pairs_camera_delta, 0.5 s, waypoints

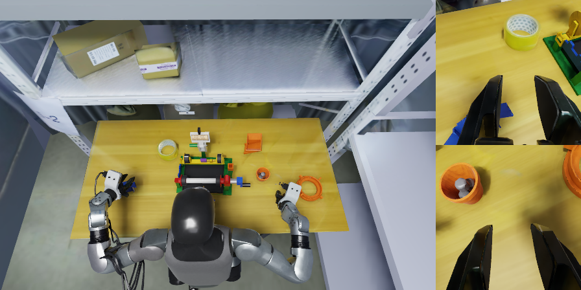R 272 208 1034, 7 -25 96, 91 41 4, 32. L -357 131 982, 33 -46 82, 93 32 -19, 28. Camera 1116, 2 -46 -89

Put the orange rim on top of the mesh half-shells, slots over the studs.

R: position x=+65 y=+9 z=+20 rotation rx=-11.4 ry=+11.5 rz=+17.3 grip=+1 | L: position x=+1 y=-1 z=+0 rotation rx=+0.0 ry=-0.1 rz=+0.1 grip=-1
